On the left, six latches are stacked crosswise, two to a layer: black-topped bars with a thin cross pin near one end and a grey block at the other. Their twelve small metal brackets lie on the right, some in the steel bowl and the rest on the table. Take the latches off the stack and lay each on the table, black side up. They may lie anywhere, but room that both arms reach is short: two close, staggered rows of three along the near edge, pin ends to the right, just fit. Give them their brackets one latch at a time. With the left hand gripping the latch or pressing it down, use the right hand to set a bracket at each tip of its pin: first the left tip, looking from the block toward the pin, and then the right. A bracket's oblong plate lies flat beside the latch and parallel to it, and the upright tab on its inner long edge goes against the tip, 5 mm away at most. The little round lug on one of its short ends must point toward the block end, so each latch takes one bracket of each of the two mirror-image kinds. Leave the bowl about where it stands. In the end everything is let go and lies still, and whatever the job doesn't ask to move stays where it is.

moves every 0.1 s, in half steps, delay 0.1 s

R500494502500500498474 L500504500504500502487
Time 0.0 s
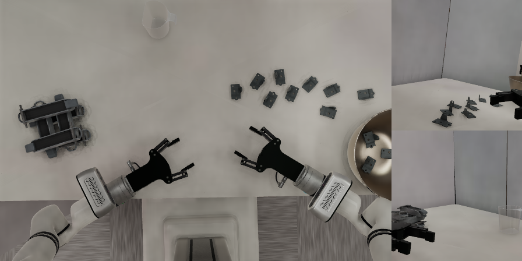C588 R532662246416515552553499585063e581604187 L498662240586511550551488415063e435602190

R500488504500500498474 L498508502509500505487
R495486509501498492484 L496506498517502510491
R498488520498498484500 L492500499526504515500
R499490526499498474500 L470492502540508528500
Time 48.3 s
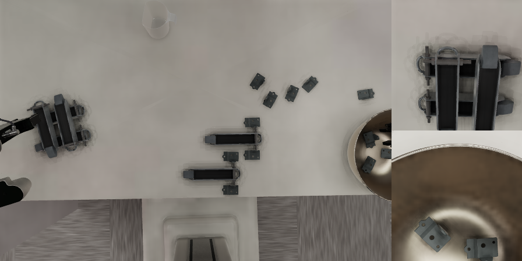C588 R623674249495600508470491595030e623564197 L408662254493594534404503473044e394570179

R488522499 L521556441
R492518499 L516546468
R496514498 L510538487
R500508500500502498488 L506524499
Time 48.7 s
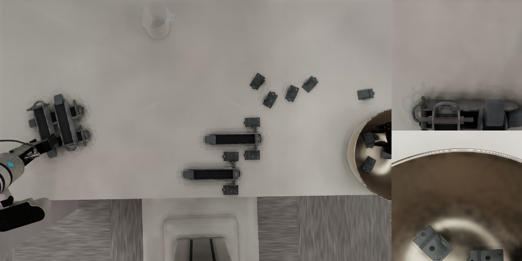C588 R621677248495600507470492595028e621566198 L410672247494594533404503473044e396575173

R502502500500502498488 L506518497
R502500502500500500482 L504510498500500498460
R502500500500500500489 L504504498500500498460
R502500500500500500494 L504502498500500500469
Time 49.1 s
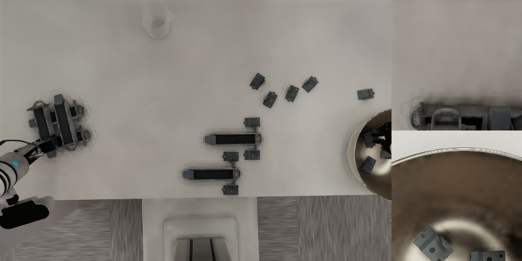C588 R621678248495600507470492595014e621566198 L410673247494594534404504473030e397577173

R500498502500500500495 L504502498500500500470
R502500500500500498495 L504502498500500500470
R502500502 L504502498498500498470
L504502498
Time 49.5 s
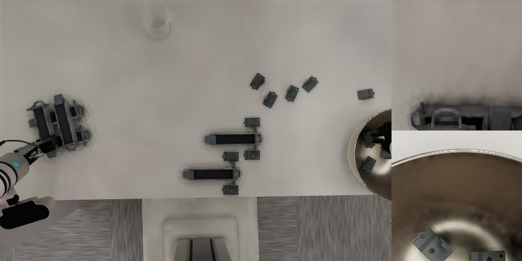C588 R621678248496600507470492595014e621566198 L410673247494594534404504473030e397577172

L504502498e503506496
L502502498e505508495
L502502498
hold
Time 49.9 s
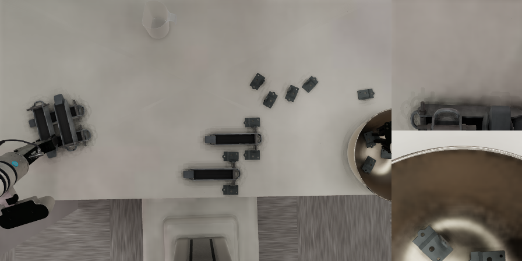C588 R622678248496600507470492595014e621566198 L410673247494594533404504473030e397577172

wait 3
R500492498 L502486498
R500486498 L504468498
R506468497 L518454500
R506454497 L536452500502502502490
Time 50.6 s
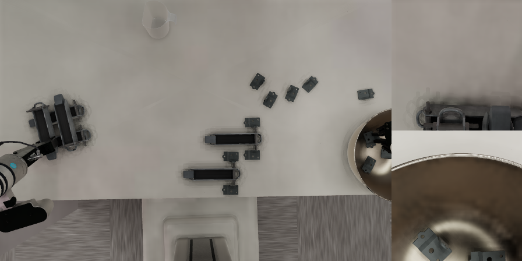C588 R620675248496600507470492595014e622564198 L413668245495595532404504472030e397577172

R508438499500508500490 L578468493502514502490
R508432497498516500490 L605480489502522504490
R503434494498524500504 L635492486500542500490
R497440490498530500500 L641498487500558500490
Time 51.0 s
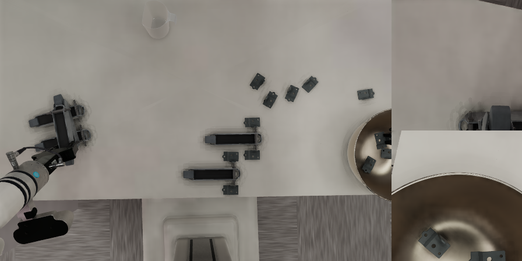C588 R620661247495600506484493598014e626555195 L437665241501595532400503495030e400581177

R490450487498536500490 L643500485502564502490e531536543
R484456486498538500490 L647498485502568502490e538538552
R474464481498538500504 L649498486502570500490
R469470477496542498500e506486485 L647498486502570500490
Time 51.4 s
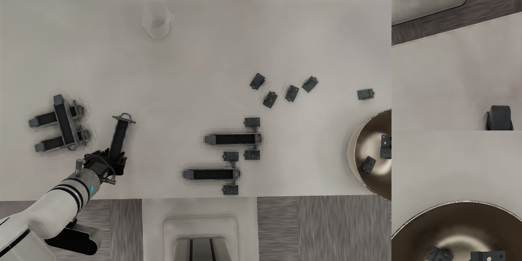C588 R615653244496600506510495599014e628549193 L463665238514595529407502537030e407586187

R461480474496544498500e504496485 L645498485502570500490
R454490469496546500490 L647498485502570502490
R445494464496552500490 L649498484502570502490
R443496464496556498504 L653496480502570500490
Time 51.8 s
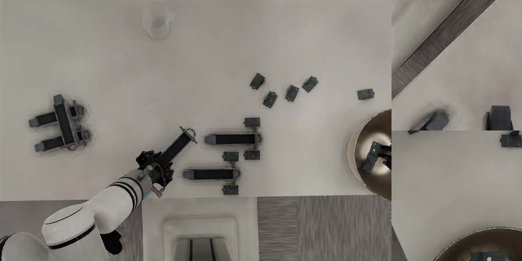C588 R603650237498600503553499585014e628548192 L496666233525595517442501582030e424588206

R435500461496558500500 L653496480502570498490e611500573
R427500462498562500500 L653496480502570498490e621490566
R429502462498558500490 L653496480502560498490
R434504468498552500490 L653494480502552498490
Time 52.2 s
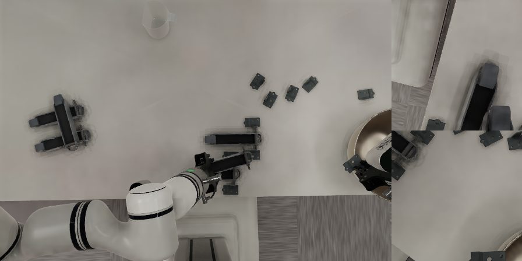C588 R589650229499600502586500551014e627552193 L525667229530595504486500599030e447586218

R444510472496546500504 L638502478500534498490
R449516476498540500500 L622510479500518498490e620470508
R457526481498538500500e481562506 L585526484502508498490e585476500
R462532482498534500490e478564503 L555534491
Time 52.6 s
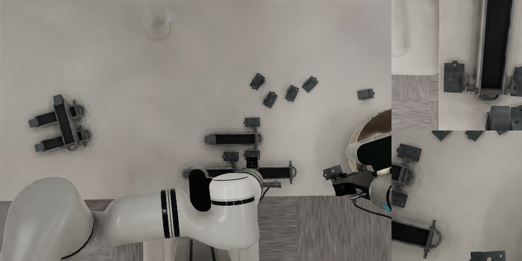C588 R581653225500600501597500525014e624560196 L545670226531595501497500600030e465582221

R470544485498532500490 L524536495
R474552487498526500504 L512526499e527474509
R483552492500520500500 L504520502
R487550495500512502500 L505512505
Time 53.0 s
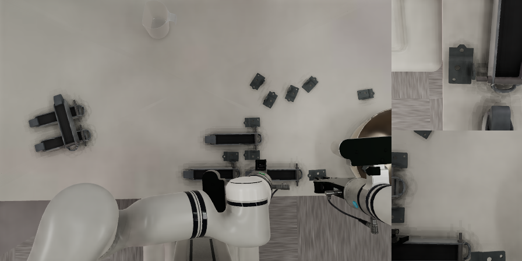C588 R576664223500600500600500504014e620571195 L547677225531595501497500600030e472579222

R494536497500506502490 L504508503
R498524498 L504504498
R500512500500502500504 L502504500e511486505
L502504500e513484507
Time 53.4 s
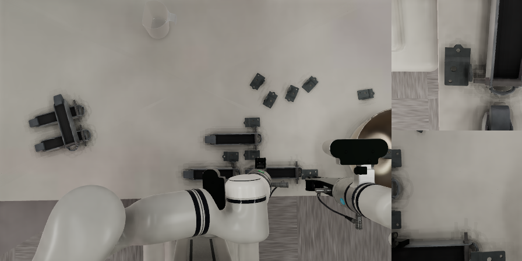C588 R575668222500600500600500502014e619575194 L548678225532595501497500600030e473577222

R500500500 L500500500
R500500500500500500490 L500500500
hold
R500500500500500500504
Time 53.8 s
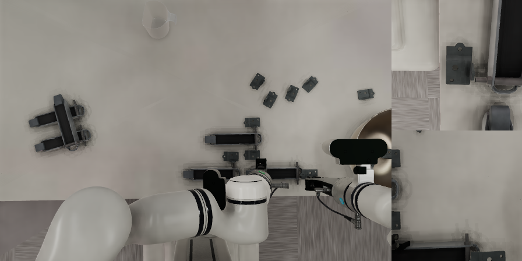C588 R575668222500600500600500502014e619575194 L548678225532595501498500600030e474576223

hold
hold
L498500502
L498500502498500502490
L498500504
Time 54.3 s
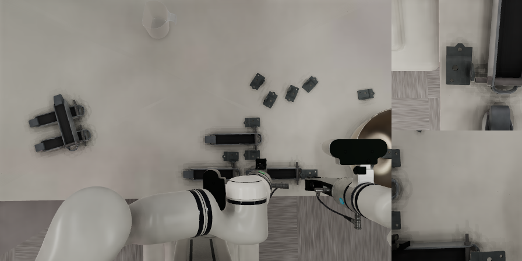C588 R575668222500600500600500502014e619575194 L548678225531595500498500600030e474576223

R500500500500500500490
hold
R500500500500500500504
hold
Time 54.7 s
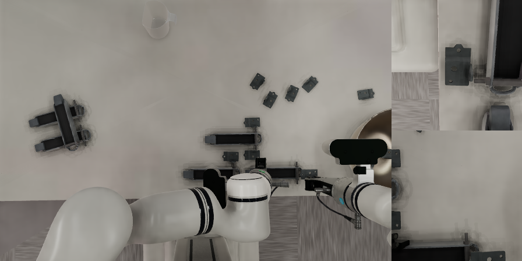C588 R575668222500600500600500502014e618575194 L548678225531595500498501600030e475576223

R493496513
R487492528
R472488552
R462486569500500500490
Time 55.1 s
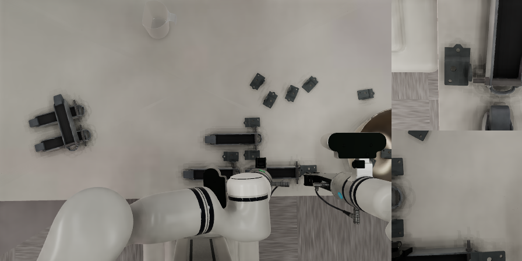C588 R573667230501600500600499501014e615576199 L548678225531595500498501600030e475576223

R464508557
R474532533500498500504
R487538512
R491532505
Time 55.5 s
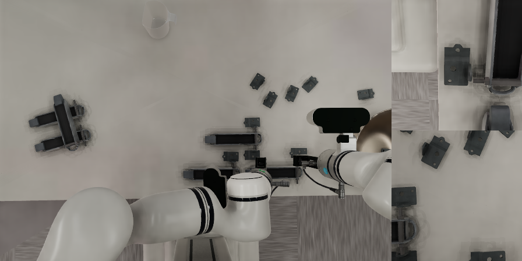C588 R569671236501600500600499502014e610578205 L548678225531595500498501600030e475576223

R498528498
R500524496
R499518490
R498514486
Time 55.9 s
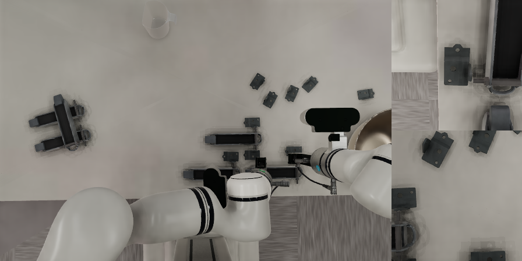C588 R569676236501600500600499502014e609580205 L548678225531595500498501600030e475576223

R498510486
R499508490
R499508494
R500508496
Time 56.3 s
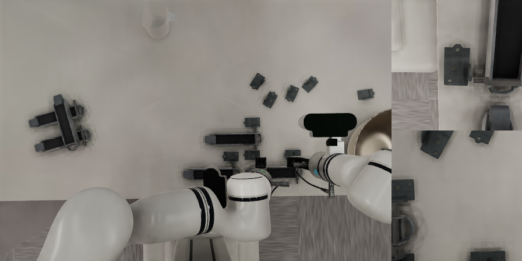C588 R568678234501600500600499502014e609581203 L548678225531595500498501600030e475576223

R500504498
hold
hold
hold
R500502498498500500518
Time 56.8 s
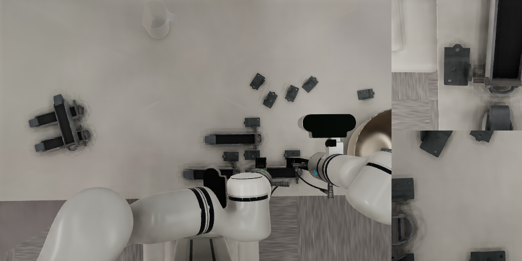C588 R569678234501600500600499502014e609582203 L548678225531595500498501600030e475576223

R500500498498500500518
R498498500500500500512
hold
R502484500
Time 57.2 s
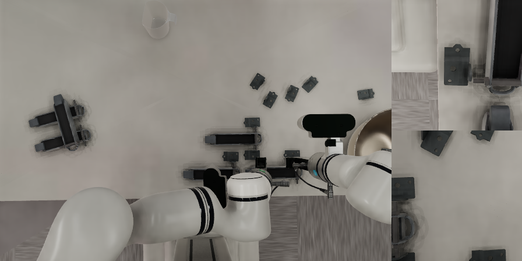C588 R568678233500600499600500502030e609581203 L548678225531595500498501600030e475576223

R500468500
R504438503500510500500
R510416503500520500500
R529418507500542498500
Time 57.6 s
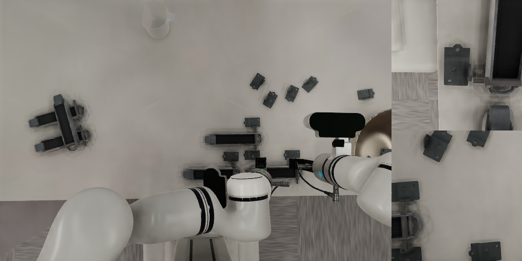C588 R568666233499600499600501494030e611578204 L548678225531595500498501600030e475576223

R543428507500564496500
R559444507501584494500
R569458506500594496500
R581474506500600496500
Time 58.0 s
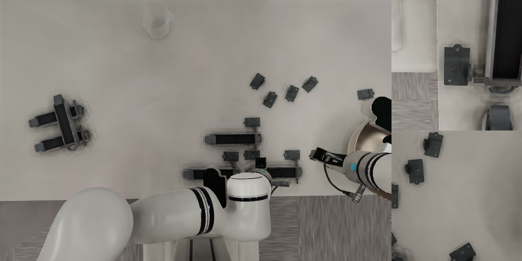C588 R578654236501600500579499439030e616574201 L548678225531595500498501600030e475576223

R588486508501604494500
R588492508502604496500
R586494510502604496500
R588494508502606496500e503512475
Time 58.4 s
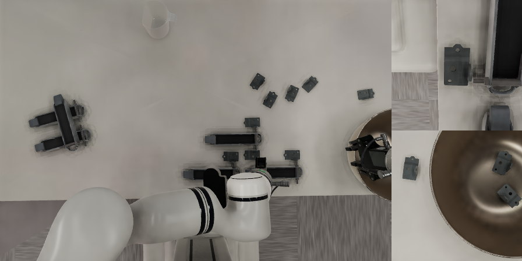C588 R598651239504600500502500400030e619573194 L548678225531595500498501600030e475576223

R586494508503604496500e500512480
R581498504503604496500
R580496509503604496500
R578502511506602497500
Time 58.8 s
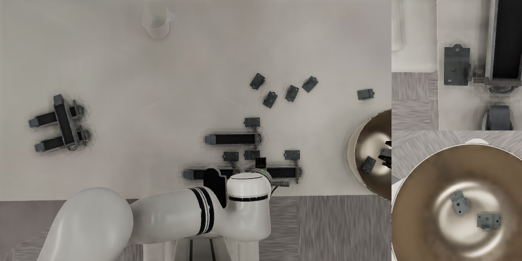C588 R615650241506600499430504429030e619575192 L548678225531595500498501600030e475576223

R576510511506598497500
R563532509506594497500
R551550508505590495500
R527572505506572497500
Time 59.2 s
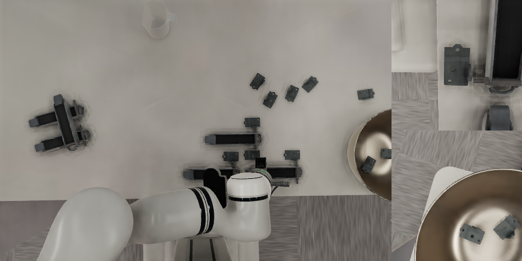C588 R629658243509600498401509490030e616578193 L548678225531595500498501600030e475576223

R513584505506558499500
R500570502502534502500
R496548502500512500500
R497522504
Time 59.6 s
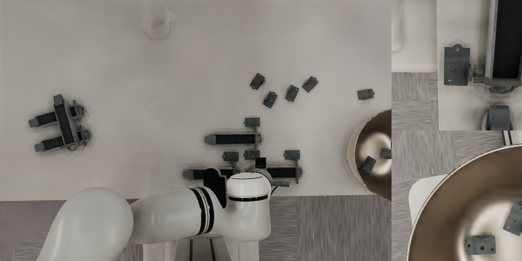C588 R630670243509600498401509511030e613583194 L548678225531595500498501600030e475576223

R496508500
hold
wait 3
R503510488506498499500
R505520477510496499500
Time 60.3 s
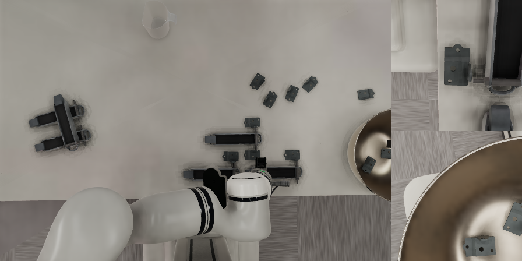C588 R630671244509600500401509510030e612584192 L548678225531595500498501600030e475576223

R505528461506498499500
R501530462504498502500
R500526468
R499518476
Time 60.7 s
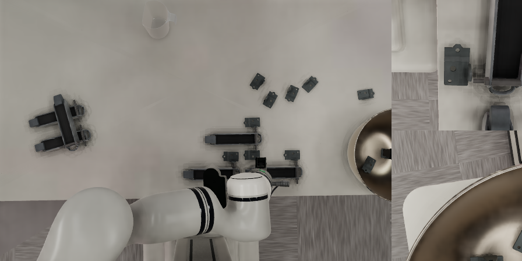C588 R630677236509600504401509510030e612587184 L548678225531595500498501600030e475576223

R499508492500500500488
R500502496500500500488
R500500500500500500492
hold
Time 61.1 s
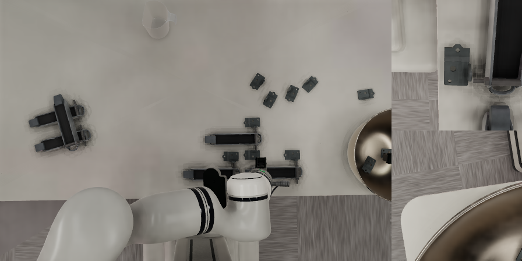C588 R630678235509600504401509510019e612587182 L548678225531595500498501600030e475576223

hold
hold
hold
R500500500500500500490
R500500500500500500490
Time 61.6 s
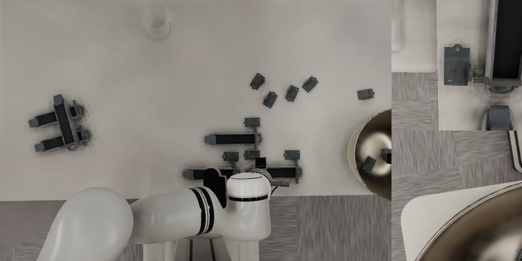C588 R630678235509600504401509510014e612587182 L548678225531595500498501600030e475576223

R500500500500500500494
R500500500500500500495
R500500500500500500495
R500500500500500500495
R500500500500500500504
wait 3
R500484500
R498468498
R500436498502510500500
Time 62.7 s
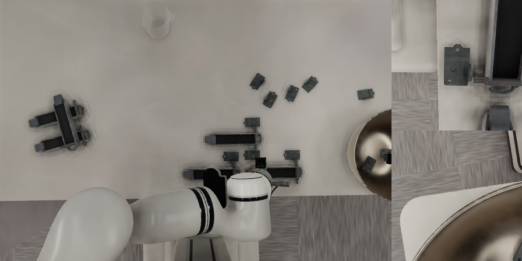C588 R630675235509600504401508509014e612587181 L548678225531595500498501600030e475576223

R498412496502520500500
R489412493502540502500
R478422488504558503500
R460440483504572503500
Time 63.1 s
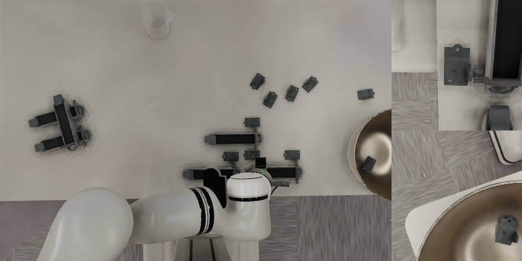C588 R627657234508600504408506539014e613585180 L548678225531595500498501600030e475576223

R447454478505582505500
R429474476505588507500
R420486473505592507500
R412496472505594507500
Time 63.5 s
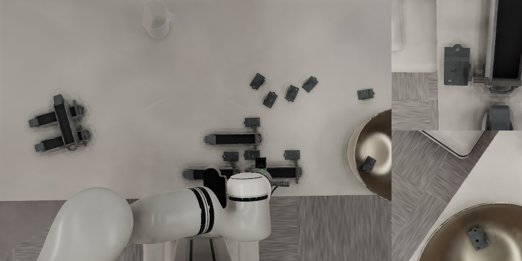C588 R614650229507600503454501589014e607591181 L548678225531595500498501600030e475576223

R410502470505598507500e441542497
R408504471505598507500e439538497
R414502468503596506500
R410502470503600506500
